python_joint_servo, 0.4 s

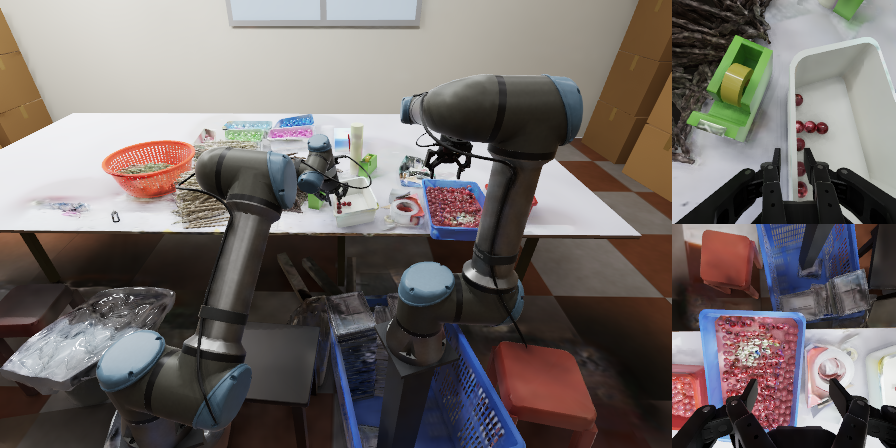R joints -113 -97 -100 -71 89 -182, 438 -635 202, 0 0 -100, 35 94 0, 88. L joints -123 -142 -64 -44 86 -19, 653 -304 51, 28 -28 -92, -29 -94 19, 32. Camera -499 77 782, 78 -26 -57, -32 -95 0
right.servo_j([-1.964, -1.695, -1.753, -1.241, 1.557, -3.185])
right.gripper.move(0.088)
left.servo_j([-2.148, -2.471, -1.111, -0.760, 1.498, -0.327])
left.gripper.move(0.032)

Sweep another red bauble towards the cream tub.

right.gripper.move(0.087)
left.servo_j([-2.141, -2.343, -1.161, -0.838, 1.495, -0.321])
